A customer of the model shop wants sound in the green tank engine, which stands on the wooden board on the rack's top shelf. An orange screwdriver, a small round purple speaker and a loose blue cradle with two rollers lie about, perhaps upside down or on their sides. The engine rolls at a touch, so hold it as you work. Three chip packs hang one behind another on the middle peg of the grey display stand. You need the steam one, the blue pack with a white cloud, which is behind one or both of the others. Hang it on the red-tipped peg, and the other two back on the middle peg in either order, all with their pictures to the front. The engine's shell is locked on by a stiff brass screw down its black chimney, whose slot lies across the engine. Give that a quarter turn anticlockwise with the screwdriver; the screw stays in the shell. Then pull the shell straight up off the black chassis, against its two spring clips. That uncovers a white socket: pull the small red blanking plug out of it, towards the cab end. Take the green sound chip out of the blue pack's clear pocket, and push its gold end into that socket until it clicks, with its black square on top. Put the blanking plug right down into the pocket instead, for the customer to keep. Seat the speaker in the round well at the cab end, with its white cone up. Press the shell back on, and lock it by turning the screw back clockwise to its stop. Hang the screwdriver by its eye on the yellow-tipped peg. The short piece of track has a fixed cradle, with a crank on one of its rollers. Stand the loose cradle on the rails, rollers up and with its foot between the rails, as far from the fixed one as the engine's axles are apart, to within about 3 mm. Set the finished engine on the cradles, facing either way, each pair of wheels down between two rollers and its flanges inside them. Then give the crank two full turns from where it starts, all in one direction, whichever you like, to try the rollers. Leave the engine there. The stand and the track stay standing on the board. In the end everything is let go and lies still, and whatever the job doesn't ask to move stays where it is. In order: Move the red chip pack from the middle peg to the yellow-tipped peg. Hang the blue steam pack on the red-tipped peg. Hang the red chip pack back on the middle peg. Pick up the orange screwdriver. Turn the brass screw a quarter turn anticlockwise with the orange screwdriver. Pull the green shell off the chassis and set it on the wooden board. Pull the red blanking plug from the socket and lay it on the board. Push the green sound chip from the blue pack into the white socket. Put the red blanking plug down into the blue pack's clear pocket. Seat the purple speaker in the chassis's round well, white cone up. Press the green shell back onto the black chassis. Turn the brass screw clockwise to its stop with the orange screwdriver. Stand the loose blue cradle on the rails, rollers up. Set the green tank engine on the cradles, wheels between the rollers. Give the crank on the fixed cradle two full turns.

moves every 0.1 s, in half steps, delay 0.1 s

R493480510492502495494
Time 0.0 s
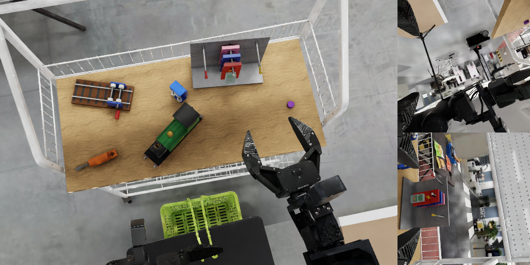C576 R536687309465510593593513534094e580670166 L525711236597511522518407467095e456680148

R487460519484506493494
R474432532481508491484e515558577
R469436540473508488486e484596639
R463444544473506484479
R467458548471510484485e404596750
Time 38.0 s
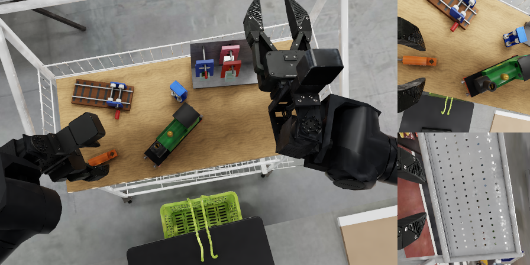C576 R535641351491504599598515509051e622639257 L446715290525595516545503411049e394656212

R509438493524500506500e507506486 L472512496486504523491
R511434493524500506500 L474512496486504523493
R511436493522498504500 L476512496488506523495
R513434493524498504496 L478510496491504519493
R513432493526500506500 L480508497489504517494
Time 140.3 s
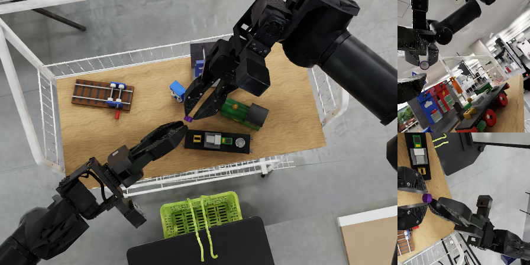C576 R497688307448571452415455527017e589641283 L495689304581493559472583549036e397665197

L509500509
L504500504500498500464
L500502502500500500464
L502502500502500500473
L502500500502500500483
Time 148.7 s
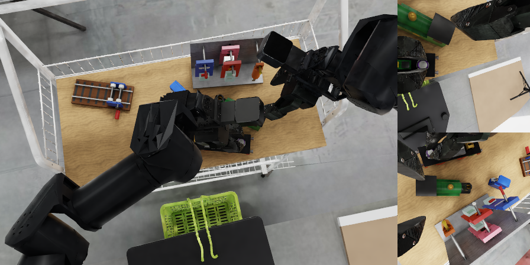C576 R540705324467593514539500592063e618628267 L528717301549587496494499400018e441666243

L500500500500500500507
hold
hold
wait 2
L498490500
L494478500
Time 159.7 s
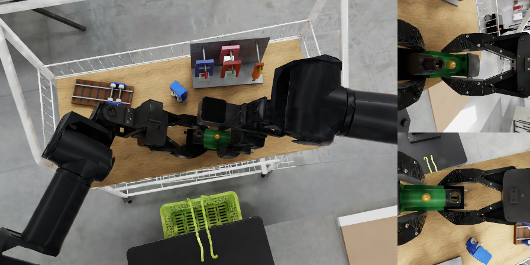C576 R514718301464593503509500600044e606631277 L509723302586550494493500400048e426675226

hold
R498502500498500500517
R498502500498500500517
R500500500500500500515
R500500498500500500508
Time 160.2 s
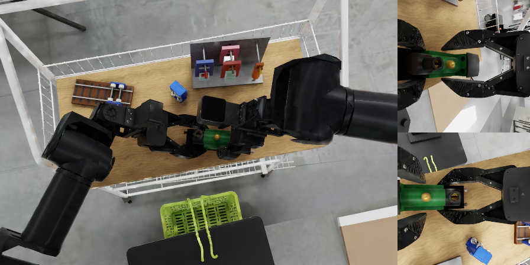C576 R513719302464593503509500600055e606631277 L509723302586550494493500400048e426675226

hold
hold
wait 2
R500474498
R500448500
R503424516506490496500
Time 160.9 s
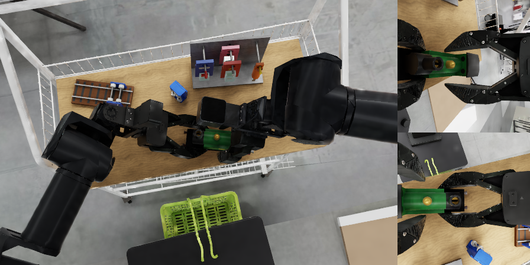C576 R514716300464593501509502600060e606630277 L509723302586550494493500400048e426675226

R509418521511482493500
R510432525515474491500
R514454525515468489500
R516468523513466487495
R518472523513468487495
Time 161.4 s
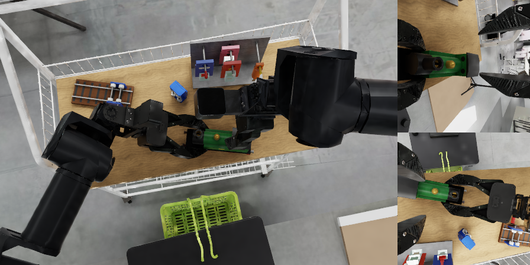C576 R516700306471596503487493599059e605619279 L509723302586550494493500400048e426675226

R518476523515468487493
R518480525515466487495
R520482525513466487495
R520484525513468487500
R520486527515470487500
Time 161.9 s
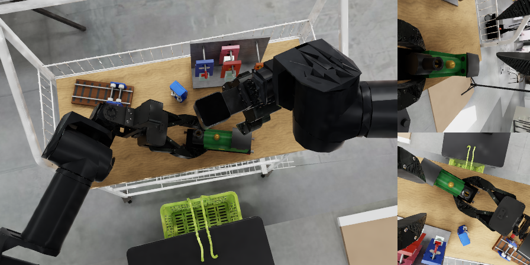C576 R521694312482598509453484587052e606608278 L509723302586550494493500400048e426675226

R520488527515468487500
R520490527513468485495
R522490528513470487495
R518492527515468487494
R520496527515468487500
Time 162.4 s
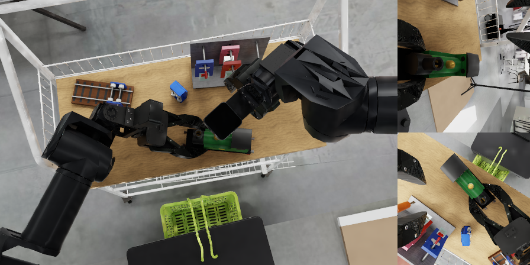C576 R525692318489598516429481568047e607603277 L509723302586550494493500400048e426675226

R520498527513468487495
R522500528513470487500
R520502529513470487495e508506495
R520504527513468487500e508508495
R518506527513468487500
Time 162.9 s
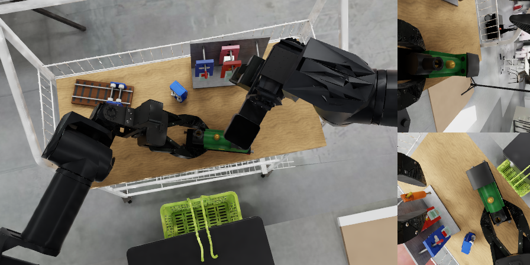C576 R529692325495596526410484541041e608602275 L509723302586550494493500400048e426675226

R520508527513468487500
R518510529513468487500
R520514527513470487500
R518514525513474489500
R513514519509478493500
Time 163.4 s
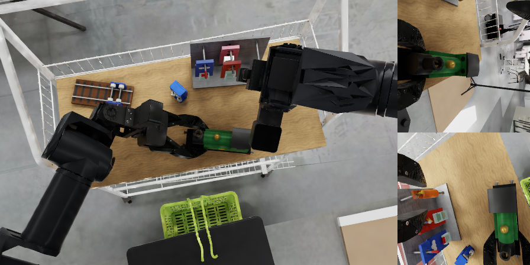C576 R534695331497593537401492511040e609602275 L509723302586550494493500400048e426675226

R511512515506484494500
R509508513506488494500
R507508511504488494500
R507508513504488494500
R507508513506488496500e504510500
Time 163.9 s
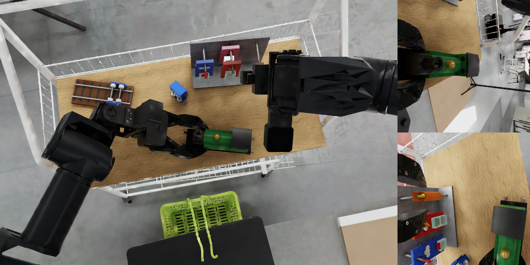C576 R536698335496591541400498495040e609602275 L509723302586550494493500400048e426675226

R505508510504490496500e504512498
R504506504
R502500504
hold
hold
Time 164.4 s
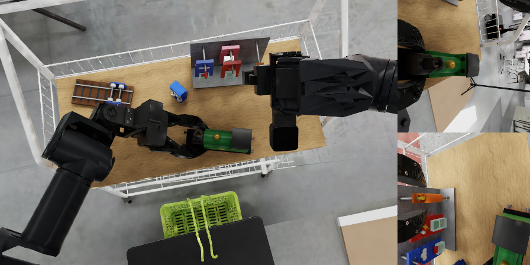C576 R537699336496590543400500490040e609603275 L509723302586550494493500400048e426675226

R499512510
R499524518
R501528516
R503516510
R501512508
R499514508
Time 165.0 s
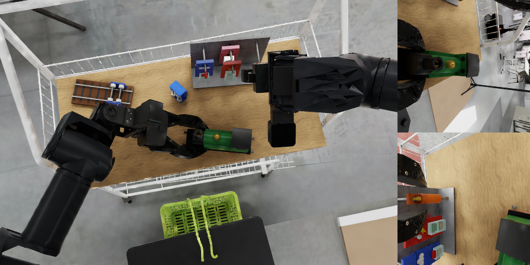C576 R537703339496590543400500490040e608605276 L509723302586550494493500400048e426675226

R500516506
R500514506
R499514508
R501514508
R502512506
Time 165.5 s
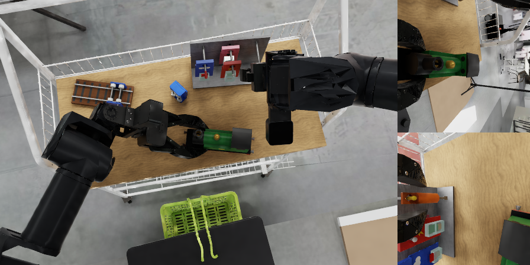C576 R537707340496590543400500490040e606606278 L509723302586550494493500400048e426675226

R500506504502500500461
R500502502502500500461
R500500498500500500470
R500500498500500500482
R500500498500500500482
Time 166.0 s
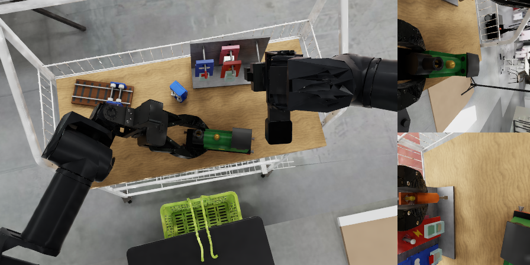C576 R536708341496590544400500490019e606606278 L509723302586550494493500400048e426675226

R500500500500500500482
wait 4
R501500490
R501498482
R502498478
R502498478
R501498488
R501500488
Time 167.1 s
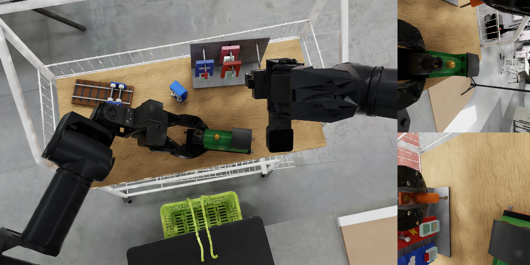C576 R537707337496590544400500491019e608607277 L509723302586550494493500400048e426675226

R501500486
R501500486
R501498488
R501498488
R501498488
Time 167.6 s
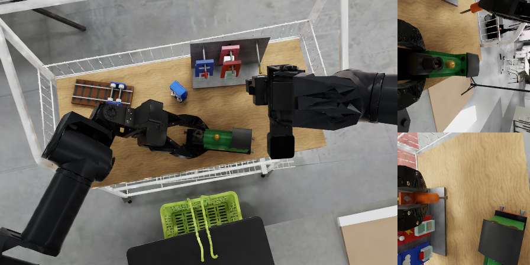C576 R537708333496590543400500490019e609607276 L509723302586550494493500400048e426675226

R498498494
hold
R498496502
R498496502
R498496502
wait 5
R499498488500494500490
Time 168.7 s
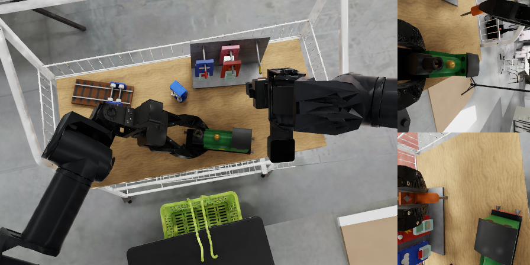C576 R537707332496590544400500490019e610607275 L509723302586550494493500400048e426675226

R498494474500488500490
R492490473498476500490
R485486481498466500490
R487480489500464500490
R489482491500464500490
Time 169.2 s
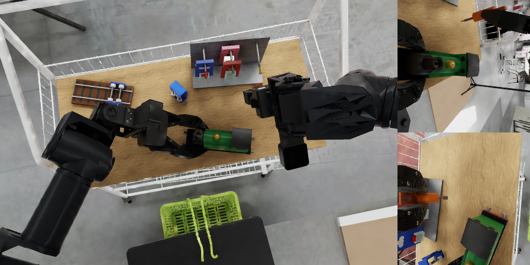C576 R534704327486590541405499470019e613605273 L509723302586550494493500400048e426675226

R487484491500464500490
R489484491500464498490
R489486491498464498490
R487486491498464500490e500498500
R484484493500462500490e500502500
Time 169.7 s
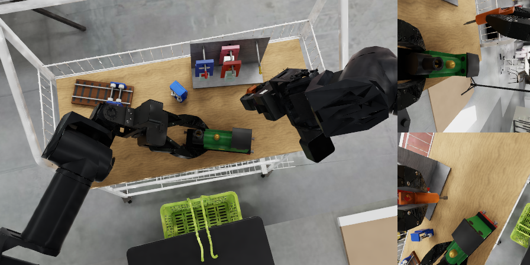C576 R530700324473590534421499439019e613601271 L509723302586550494493500400048e426675226

R485486491500464500490
R487488489500464500490
R485486489500464500490
R485486491500464500490
R485486491500462500490
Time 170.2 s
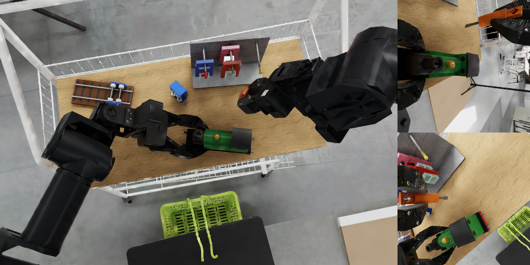C576 R526697321463590522447499415019e612600272 L509723302586550494493500400048e426675226

R485488489500464500490
R485488489500464498490
R485490489498462498490
R485490489498464500490
R485490491500464500490e494504506
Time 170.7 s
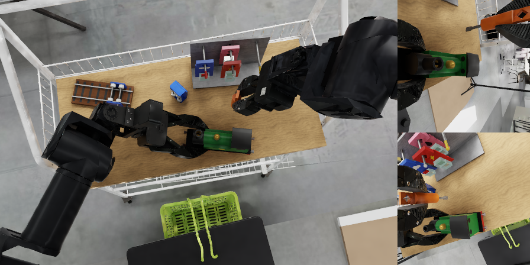C576 R521693317458590507480498402018e610597273 L509723302586550494493500400048e426675226

R485492489500464500490e493506508
R483492487498464500490
R485494487498464500490
R485494489500464500490
R487496489500464500490
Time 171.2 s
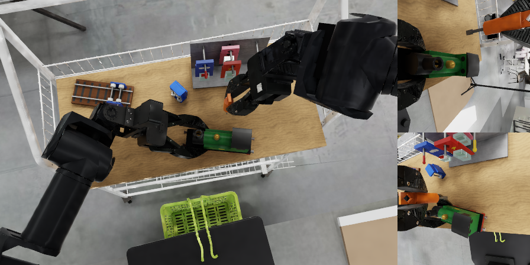C576 R517690314457590492515499401018e607597275 L509723302586550494493500400048e426675226

R487496487498464500490
R487498487498464500490
R487498489498464500490
R487498489498464498490
R487498491500464498490
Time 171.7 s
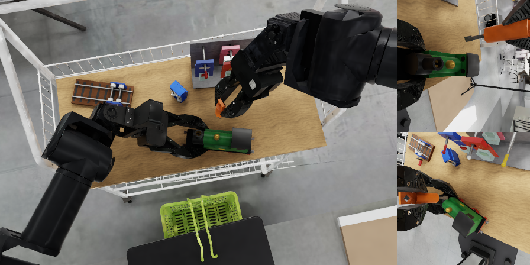C576 R513688310463590477548498412018e602597279 L509723302586550494493500400048e426675226

R487498491500462500490e475514518
R487496491498464500490e475518518
R483498489498464500490
R483498491500464500490
R485498491500464500490
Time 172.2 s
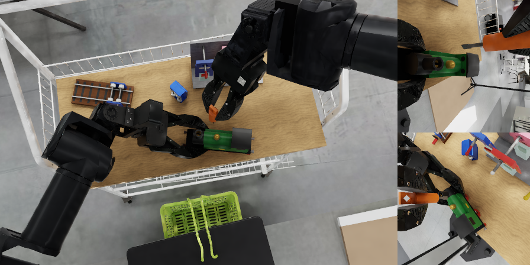C576 R509687307473590466576497435018e594599283 L509723302586550494493500400048e426675226

R485498491500464500490
R485498491498464500490
R485500491498464500490
R484502493500464500490
R484502493500464500490
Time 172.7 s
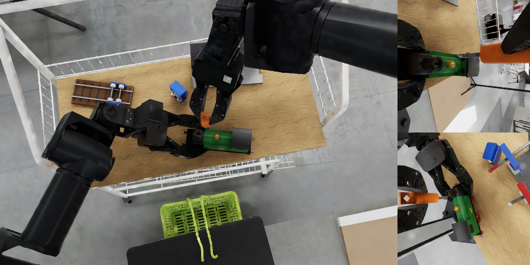C576 R505686304487590458594497465018e583602288 L509723302586550494493500400048e426675226

R486502495500470500490
R490504497500480500490e460492505
R494510498500488500490e468486504
R500514502500492498490
R500516500498492500490
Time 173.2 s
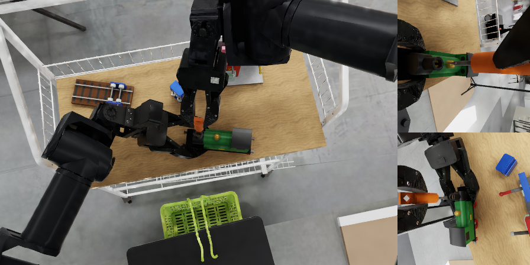C576 R502687302496590456599498486018e574602290 L509723302586550494493500400048e426675226

R498514498498494500490
R500508500e484490501
Re488486499
R504502504
R502502502
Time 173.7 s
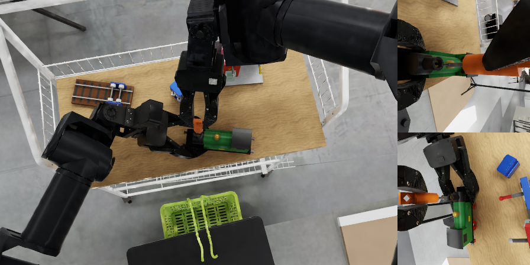C576 R502689302497589455599498489018e570602290 L509723302586550494493500400048e426675226

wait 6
R498508500
R498514500502502500490
R500514500
R502512498
R500514500e488490499
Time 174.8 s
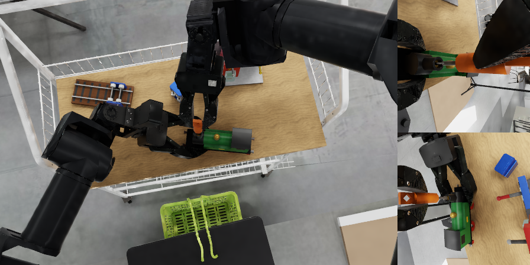C576 R502691302497590456599498488018e570602290 L509723302586550494493500400048e426675226

R502512500e486488499
R504506504
R502508502
R500506500
R502504500
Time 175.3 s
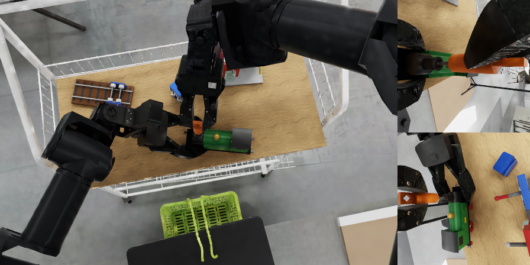C576 R502694302497590456599498488018e568602290 L509723302586550494493500400048e426675226

hold
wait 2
R500502500500510500490
R500502500500518500490
R502502500500526500490
R502502500500530500490
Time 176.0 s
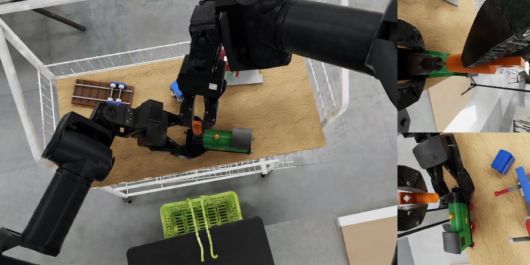C576 R501694302491590457597498477018e571599289 L509723302586550494493500400048e426675226

R504500498500532500490
R504500498500534498490
R504502498500534498490
R504502498500532500490
R504500498500532500490
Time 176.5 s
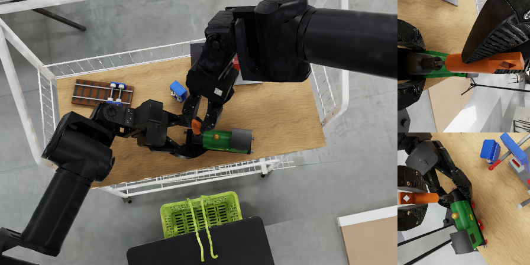C576 R501694302479590461587498451018e578595287 L509723302586550494493500400048e426675226

R504500498500534498490
R504502496498534498490
R504502496498532500490
R504502496500532500490
R502502496500534498490
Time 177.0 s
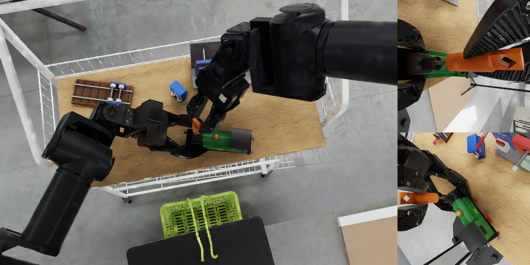C576 R501694303467590470565498424018e585590284 L509723302586550494493500400048e426675226

R502500496500532498490
R502500496500532500490
R502500496498532500490
R502502496498532500490
R502502494500532500490
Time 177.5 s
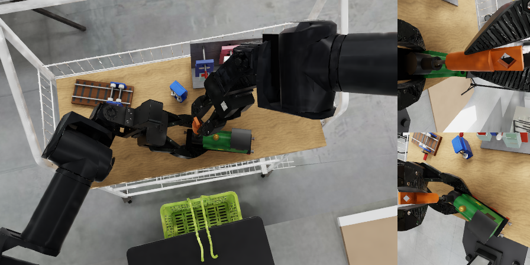C576 R501694303460590481539498408018e590587281 L509723302586550494493500400048e426675226

R502500494500532500490
R502500494500532500490
R500500494498532498490
R500500494498532498490e514510499
R500500496500532500490e516514499
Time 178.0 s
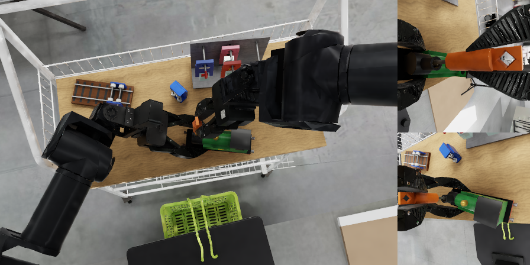C576 R501694303456590494511498401018e593587280 L509723302586550494493500400048e426675226

R500500494500532502490
R500502494498532500490
R498500494498532500490
R498500496500532500490
R498502494500526500490
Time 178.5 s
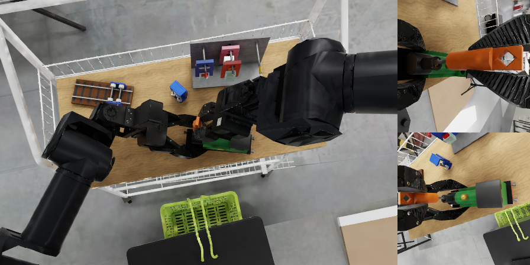C576 R501694303457590508480499402018e595588279 L509723302586550494493500400048e426675226

R498502494498522502490
R498500496498512502490
R500500494
R500500494
R498500496
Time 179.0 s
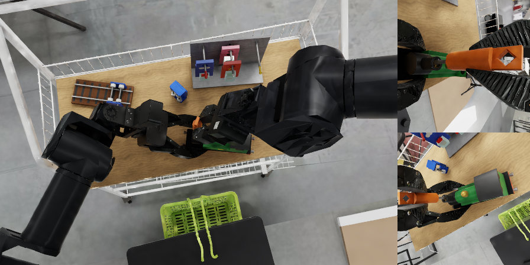C576 R501694303458590513467499406018e596589279 L509723302586550494493500400048e426675226

R498500496
R500500496
R500500496
R498500496
R498502496
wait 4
R500500498500492500490
R500500498500484500490
R500500498498480500490
R502500500500478498490
R502488504502488498490
R502474504
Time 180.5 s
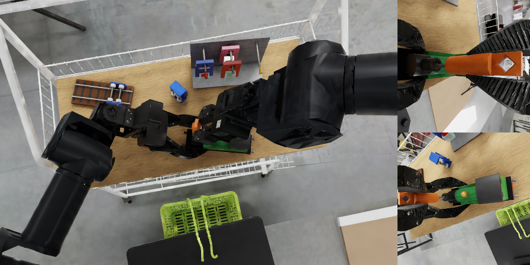C576 R501694302456590506481497402019e596588279 L509723302586550493493500400048e426675226

R505460510502504500490
R511456517504510500490
R522472528504524500490
R532488536504534500490
R540502537504536500490e535522488
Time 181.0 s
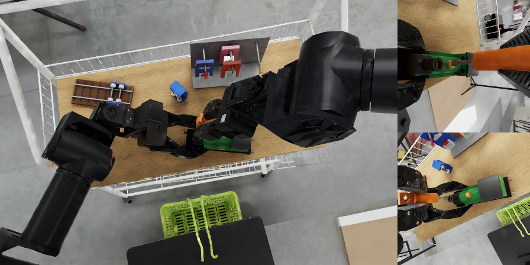C576 R505687304458590512467496406019e600587276 L509723302586550494493500400048e426675226

R538504537504536500490e533524490
R538508533502536500490
R538508535502536498490
R540514533502538498490
R538514535504538500490
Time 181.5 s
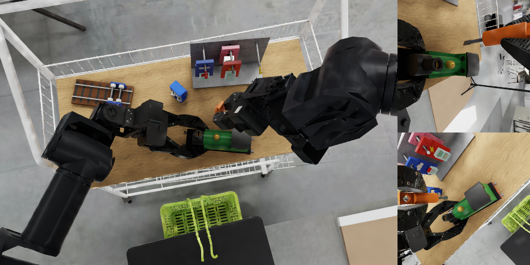C576 R514689311463590524440497420019e606591274 L509723302586550494493500400048e426675226

R540518533502536500490
R540518533502536498490
R540520533502536498490
R540522531502536500490e518534495
R542524531502538500490e518536497
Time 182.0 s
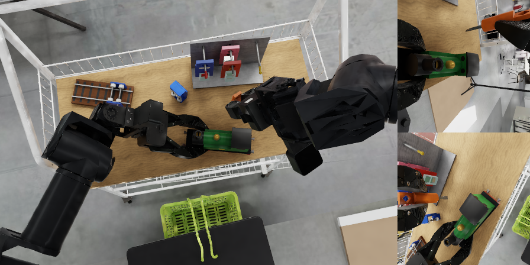C576 R523694318474590535417497445019e610596272 L509723302586550494493500400048e426675226

R538524531500538500490
R538526531502536498490
R540528533502536498490
R527518520500522498490
R523516520502516498490
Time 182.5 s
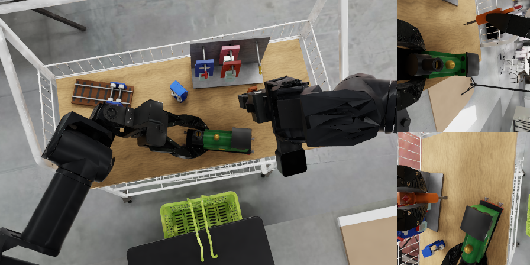C576 R532701324486590541404497473018e612603272 L509723302586550494493500400048e426675226

R524516524504520498490e504520502
R525518520502520498490
R519510519502514500490
R515504521502510498490
R510502523502508498490
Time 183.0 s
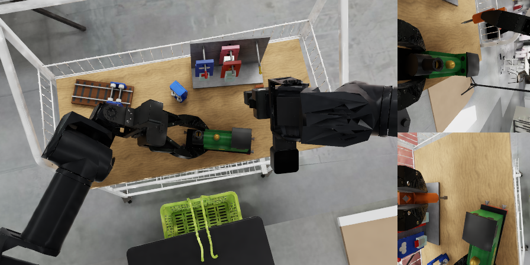C576 R536706326492590542401497487018e612606273 L509723302586550494493500400048e426675226

R506500525
R506500525504504498490
R506500525
R507498521502504498490
R507496517
